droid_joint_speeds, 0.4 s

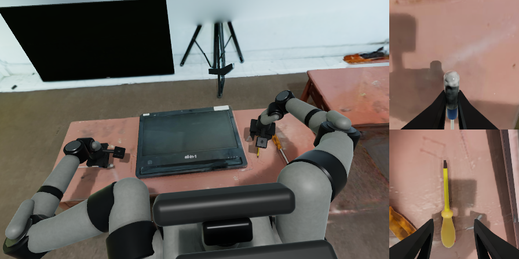R joints -58 41 -62 -60 -49 -55 -48, 467 -283 70, -1 1 -100, 34 94 1, 44. L joints -1 72 -2 -111 -22 6 -80, 422 396 60, 1 -1 -100, -100 7 -1, 12. Camera -107 39 893, 63 -4 -78, -10 -99 -3

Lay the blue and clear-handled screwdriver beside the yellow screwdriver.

[-0.18, 0.08, -0.06, -0.07, 0.25, -0.07, -0.16, 0.50, -0.08, 0.24, -0.01, -0.23, 0.24, 0.18, -0.02, 1.00]
